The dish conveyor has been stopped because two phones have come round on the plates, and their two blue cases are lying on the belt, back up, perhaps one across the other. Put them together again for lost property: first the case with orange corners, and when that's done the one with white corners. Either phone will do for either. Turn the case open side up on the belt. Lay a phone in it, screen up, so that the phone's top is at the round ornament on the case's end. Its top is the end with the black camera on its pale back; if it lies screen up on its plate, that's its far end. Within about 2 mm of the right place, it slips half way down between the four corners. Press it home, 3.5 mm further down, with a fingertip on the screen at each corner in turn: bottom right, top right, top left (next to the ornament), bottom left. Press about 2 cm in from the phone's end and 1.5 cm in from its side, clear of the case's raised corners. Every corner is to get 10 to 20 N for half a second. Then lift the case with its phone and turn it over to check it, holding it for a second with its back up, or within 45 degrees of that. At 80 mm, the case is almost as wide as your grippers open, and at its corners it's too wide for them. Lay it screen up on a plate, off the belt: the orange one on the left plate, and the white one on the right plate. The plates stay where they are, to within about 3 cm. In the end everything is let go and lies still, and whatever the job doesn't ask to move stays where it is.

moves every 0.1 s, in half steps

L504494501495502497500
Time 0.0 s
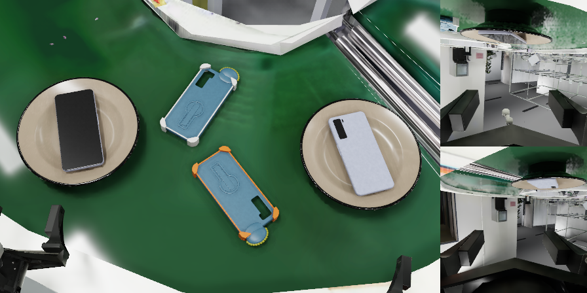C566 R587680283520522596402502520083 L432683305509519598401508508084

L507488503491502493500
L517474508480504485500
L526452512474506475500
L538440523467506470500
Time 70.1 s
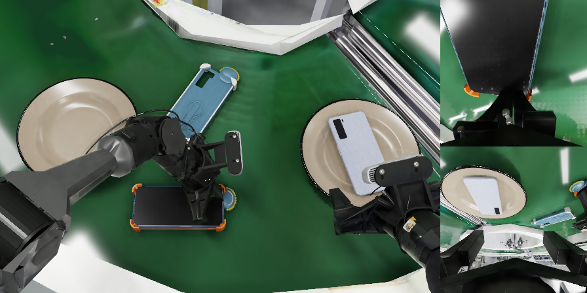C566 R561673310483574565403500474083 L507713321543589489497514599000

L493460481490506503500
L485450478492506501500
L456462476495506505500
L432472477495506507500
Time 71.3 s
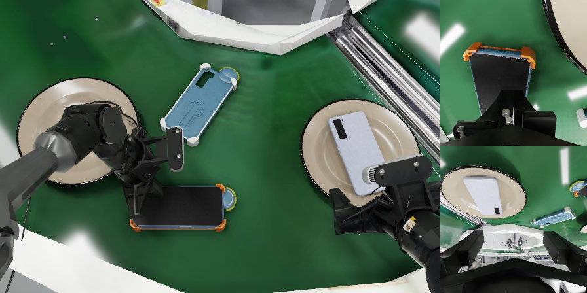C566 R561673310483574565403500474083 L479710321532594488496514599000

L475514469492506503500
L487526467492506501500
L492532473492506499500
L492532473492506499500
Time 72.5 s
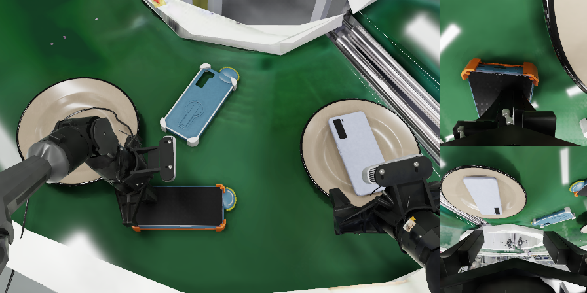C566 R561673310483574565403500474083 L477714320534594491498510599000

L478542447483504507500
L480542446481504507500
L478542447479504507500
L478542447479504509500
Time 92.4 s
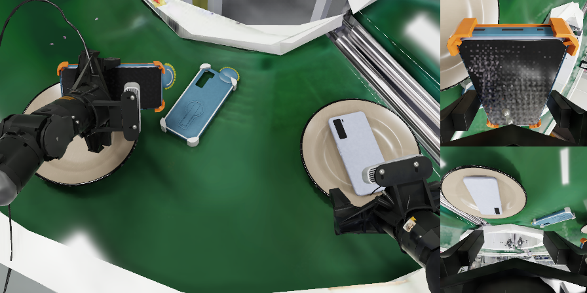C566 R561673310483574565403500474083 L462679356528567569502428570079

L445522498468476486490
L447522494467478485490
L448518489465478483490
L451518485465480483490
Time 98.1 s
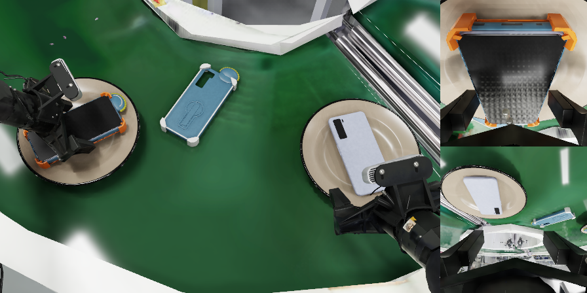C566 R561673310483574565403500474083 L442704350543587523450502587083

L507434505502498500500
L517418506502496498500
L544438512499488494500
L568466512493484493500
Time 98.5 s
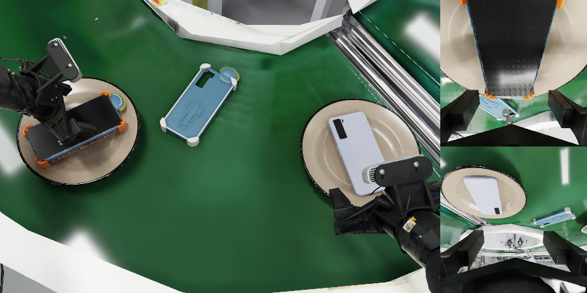C566 R561673310483574565403500474083 L446693353543587525447501585083

L570486512491482493500
L572496520493480493500
L571504528495478493500
L576508534497476494500
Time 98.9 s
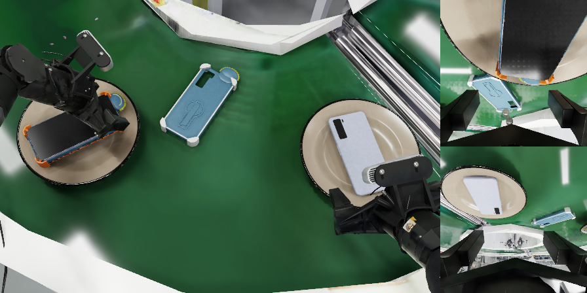C566 R561673310483574565403500474083 L459693355543587525439508578083

L556504526499480496500
L557502528499480496500
L561500532499478494500
L574500538499476494500
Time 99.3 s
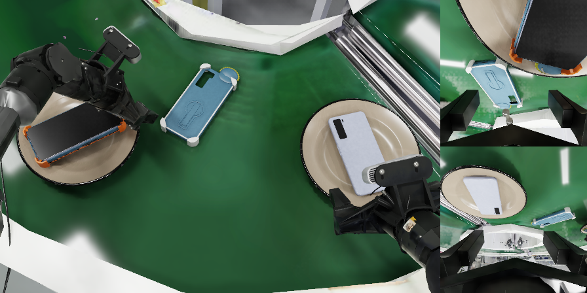C566 R561673310483574565403500474083 L471695359543586526431513571083

L555498530501482496500
L555500532503480495500
L560502536503478495500
L568502539503478495500
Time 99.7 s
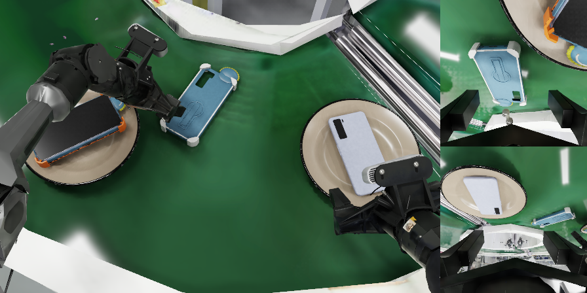C566 R561673310483574565403500474083 L482698362542587528424517562083

L556498534505482495500
L541502530508484497500
L531502530510486497500
L527502530510488499500
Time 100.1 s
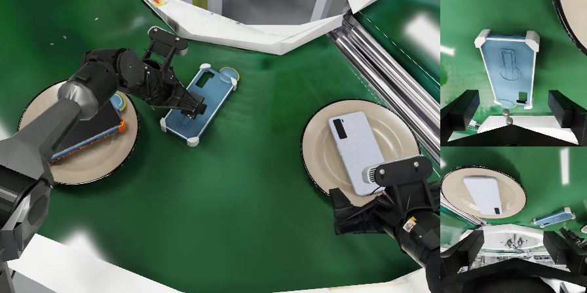C566 R561673310483574565403500474083 L490702364540587529419520555083

L522498527510492499500
L518492526512494498500
L514488524512494498500
L512484525512496498500
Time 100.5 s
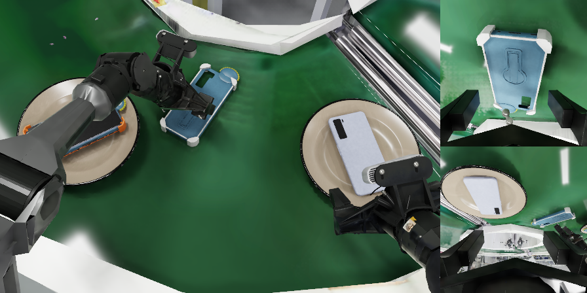C566 R561673310483574565403500474083 L493705365540587529417521552083

L507484523512496500500
L503486522514498500500
L501488520514498500500
L501486520514500500500
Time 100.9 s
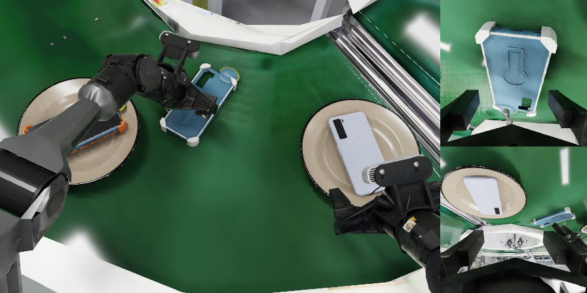C566 R561673310483574565403500474083 L494707367540587530416521551083

L498484516512500500500
L498480512512500500500
L498478512512500500500
L498476512512500500500
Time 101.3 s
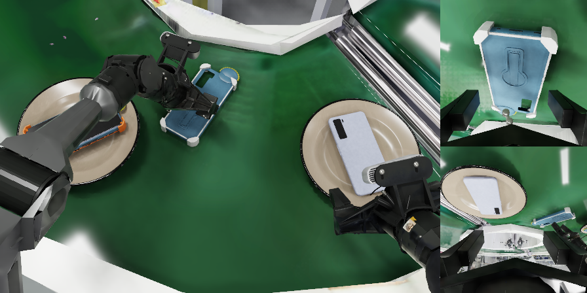C566 R561673310483574565403500474083 L494708367539587530416521551083

L498476512512500500500
L495478511510500501500
L497482507508502501500
L499488504
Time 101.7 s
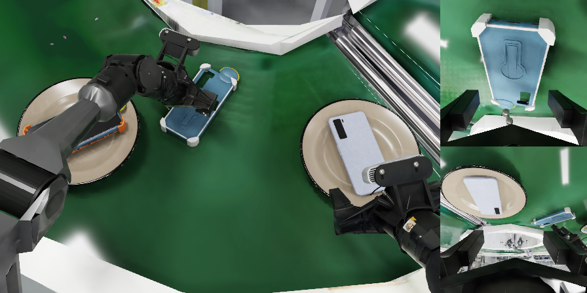C566 R561673310483574565403500474083 L494706368540586534416519551083

L498494502
hold
hold
hold
L498522500
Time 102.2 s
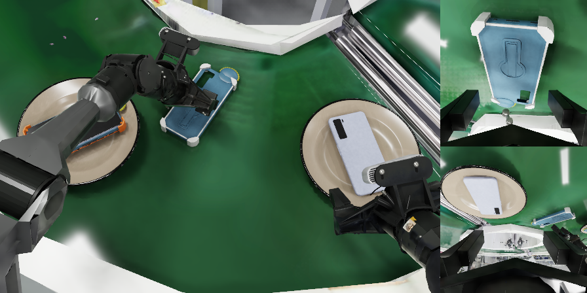C566 R561673310483574565403500474083 L494706368539585534416518552083

L498546500498498500500
L498556500
L500560500
L504546497
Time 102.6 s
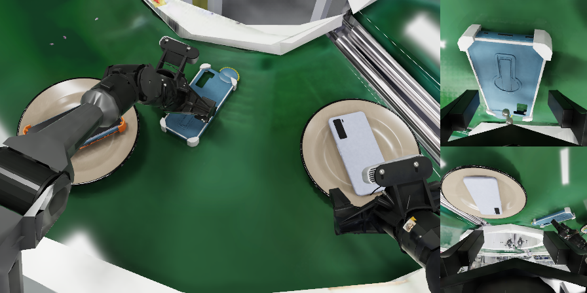C566 R561673310483574565403500474083 L494712368539585535416517552083

L507530495
L515516492
L523510489
L519514489501500506500
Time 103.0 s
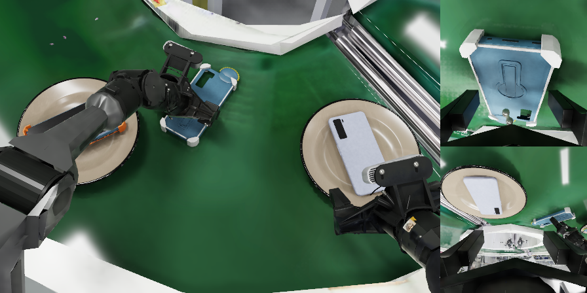C566 R561673310483574565403500474083 L496714367539585535417517552083

L513518492506498513500
L505524495509498519500
L504526497511498523500
L502524500509498519500
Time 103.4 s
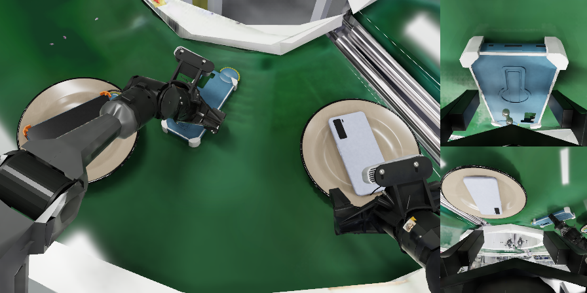C566 R561673310483574565403500474083 L497716367531586540416505554083

L500520500506498513500
L498516500503498508500
L497506505
L493498509502498500500
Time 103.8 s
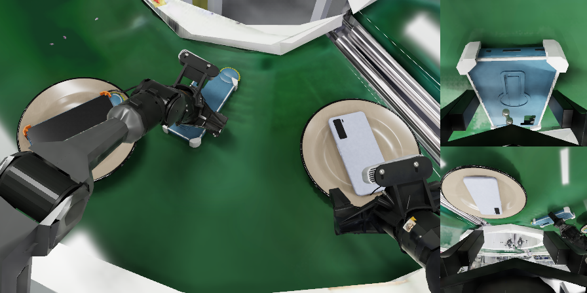C566 R561673310483574565403500474083 L497717366527587542415500553083

L495498507
L495500507
L497500507
L495500507
L495500507
L495500507
L497500505
L499500504
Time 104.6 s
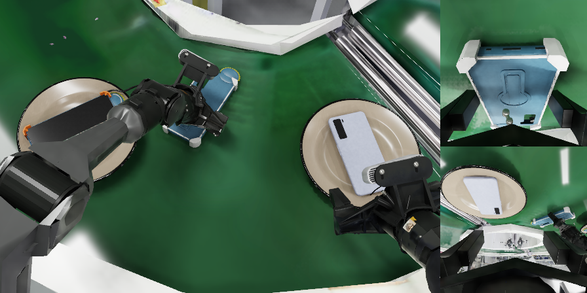C566 R561673310483574565403500474083 L497716367527586542415500553083

hold
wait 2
L500502502500500500483
L500502500500500500483
L500500500500500500488
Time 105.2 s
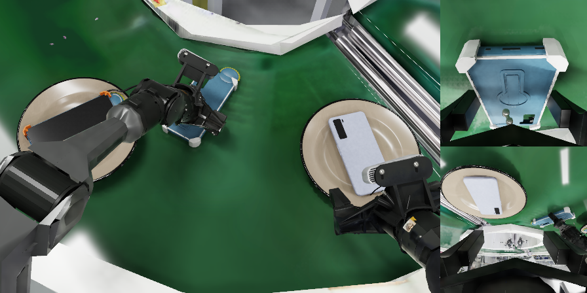C566 R561673310483574565403500474083 L497716367527586543415500553079

L500502500500500500488
L500500500500500500488
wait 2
L499480496495496497490
L499458492493492495490
R496500503497502505500 L497448482484486486490
R490500503493504509500 L500442474477478479490
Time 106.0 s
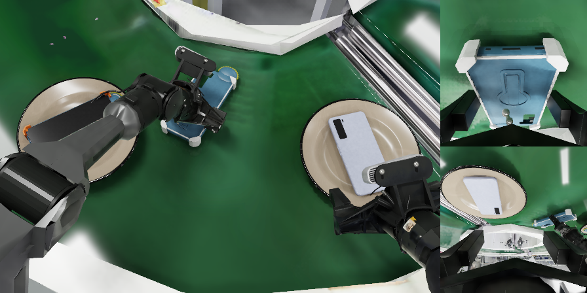C566 R561673311483574565403500474083 L496713365528588539413506549079

R477500509486512518500 L501446467472474474490
R466502513477518525500 L501452464470470472490
R458502516472522530500 L500456462467470470490
R458504516468524531500 L502456461467470468490
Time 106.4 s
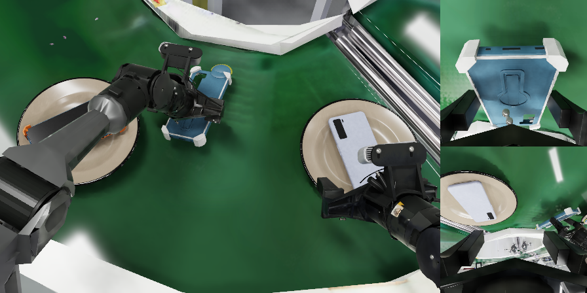C566 R556673313479577560402486484083 L496707361534589532409522534079

R458506516468524533500 L502456457465470469490
R458506514468524533500 L504458455465470469490
R453504513469524535500 L503462451463470469490
R451500511467524535500 L505466449461472469490
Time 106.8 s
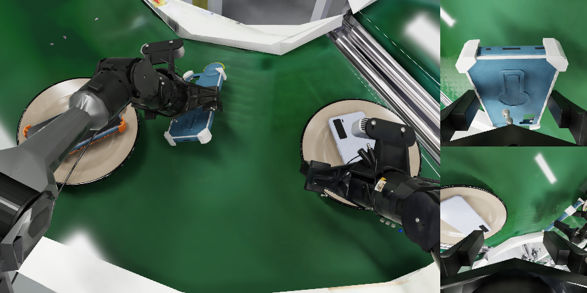C566 R550674317473582550405468502083 L496700357543587526410541513079

R451500509467524535500 L504466447459472470490
R451498509467524535500 L506466445459472470490
R451498507467524535500 L506466445459472468490
R450496505467522535500 L508468442459472468490
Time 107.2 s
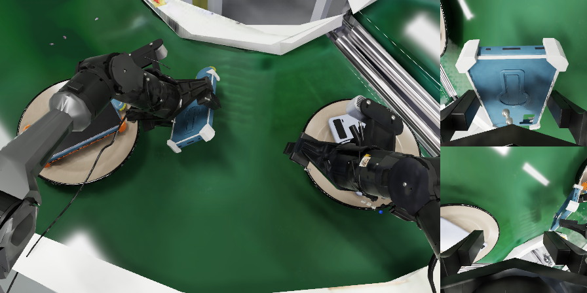C566 R542675321464585540416453526083 L496694351553583520418556487079

R448496503467522537500 L508468442459474466490
R448494503467522537500 L510466442457474466490
R448492502467522537500 L512466442457474466490
R446490502467522537500 L514466441456474464490
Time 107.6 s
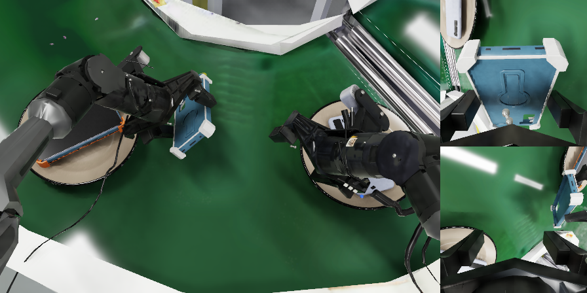C566 R535676325455583532431445546083 L495688346562577517432563464079

R445488500467522539500 L513466439456474464490
R445486500467520539500 L513464439454476462490
R443482498467520539500 L515464439454476462490
R443480496468520541500 L515462439454476462490
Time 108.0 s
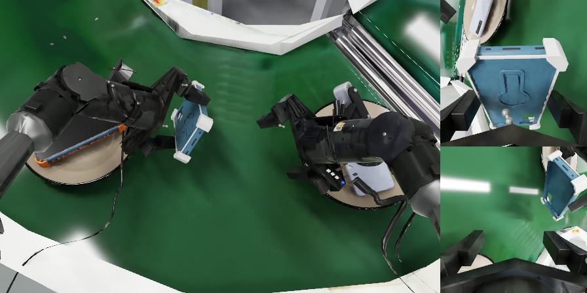C566 R528677329445579527450443565083 L495682341570569519451566443079

R443478496468520541500 L517462439454476460490
R443476494468518541500 L517462439454478460490
R441474494468518543500 L520462441454478458490
R439470495468518543500 L520462441454478458490
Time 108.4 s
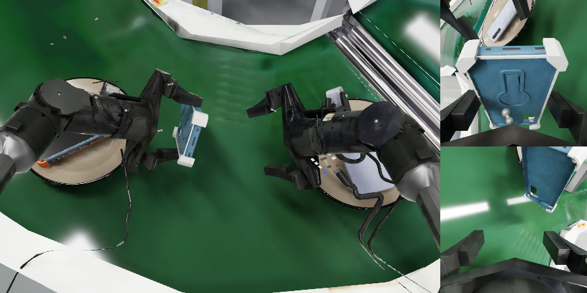C566 R522679332437573524469447579083 L495677336576561521470562428079

R434468491471512539500 L520464445456480460490
R434464491478506531500 L519468451460484463490
R440462489483500525500 L519472461465488469490
R451460485489498522500 L517480467470494474490
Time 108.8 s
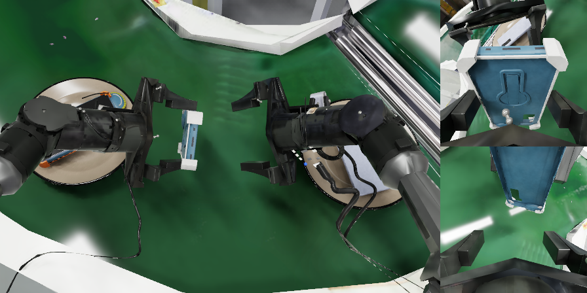C566 R514680334430568521484455588083 L495672331581553524489554416079

R457460480492494517500 L518484471475496477490
R460458477494492515500 L518488473477498479490
R462458477496490513500 L519488475477500479490
R464458475495490511500 L519490475479502479490
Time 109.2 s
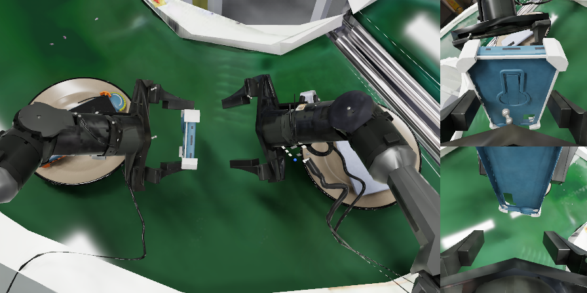C566 R510680336428567520485457589083 L495671329582551526496551414079

R466458475495490511500 L519490475479502481490
R468458472495488511500 L519490475479502481490
R473460470497488510500 L519492477479504483490
R479460469497488508500 L519494477481504482490
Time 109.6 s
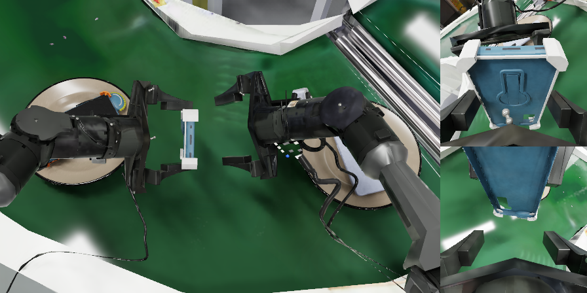C566 R507680336428566520485458589083 L495670329583549527498549413079

R481460468499488508500 L519494479482506484490
R483460468499488508500 L519494479484506484490
R485460466499488508500 L519494479484506484490
R485460468499490508500 L519494481484508484490
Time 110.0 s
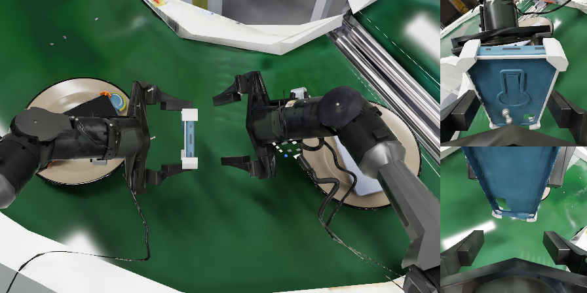C566 R506680337428567519485458589083 L495670329583549527500548412079

R485460468497490508500 L518496481486508488490
R488462471499490508500 L514500482489508492490
R491466479499494508500 L510500488491506495490
R494478487501496506500 L505502493495504497490
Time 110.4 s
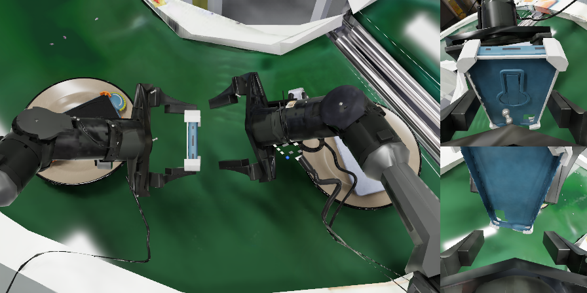C566 R505676333426565516482458589083 L497669327586546523500544410079

R497490494 L503500495
hold
hold
hold
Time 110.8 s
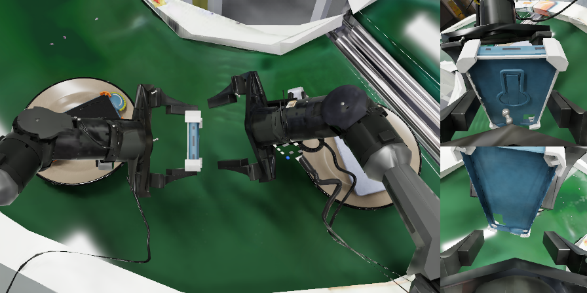C566 R505674333425564516482457589083 L497669326587545521500542409079

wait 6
R494508501496500499500
R488514502
R474514500494502499500
R464514499493500497500
R465510499493500497500
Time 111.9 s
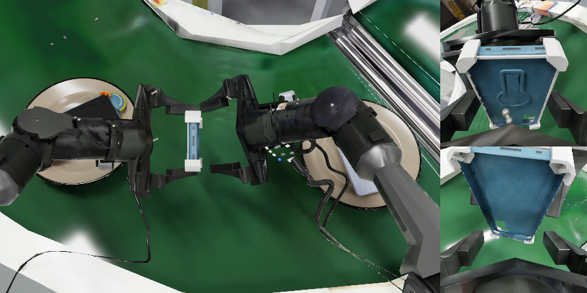C566 R501676331424564512482461590083 L497669326587545521500542409079

R476510501
R487508496
R495504491504502497500
R497506492504508499500
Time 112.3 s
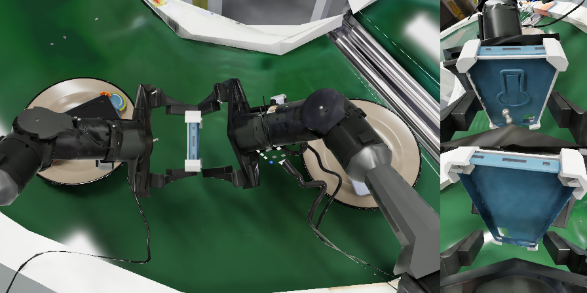C566 R498676330425565511481462591083 L497669326587545521500542409079

R495504495503512504500
R489504495501522508500
R486504498502530512500 L499500504
R488504498501524510500 L499500504
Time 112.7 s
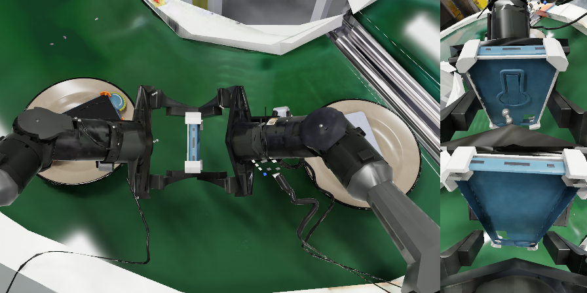C566 R498677329424562520493461592083 L497669326587545520500542409079

R490502499501514506500 L499500504
R495504505
R497508508500502498500
R497508507
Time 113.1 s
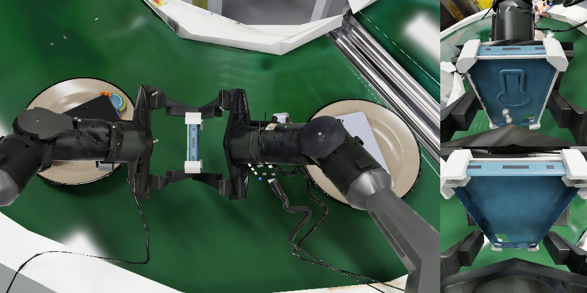C566 R497677329424559525500461592083 L497669326587545521500542409079

R497508507
R497500507
R497494505502500500500
R497496505502500500484
R499500504504500497484
